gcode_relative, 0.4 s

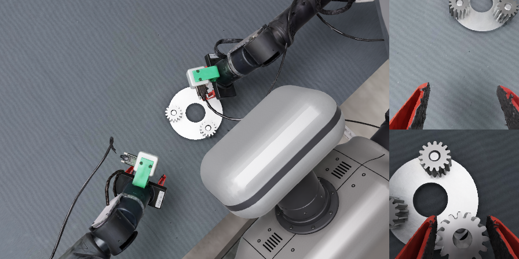R 348 -99 68, 26 49 -83, 88 -47 1, 42. L 282 142 123, 25 -50 -83, -89 -45 0, 62. Camera 151 125 1207, 12 -12 -99, -69 -72 0

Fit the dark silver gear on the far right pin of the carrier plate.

T1 G91 G1 X0.7 Y2.0 Z-3.8 A0.0 B0.0 C0.0 S0.0
T2 G91 G1 X0.0 Y0.0 Z0.0 A0.0 B0.0 C0.0 S63.5
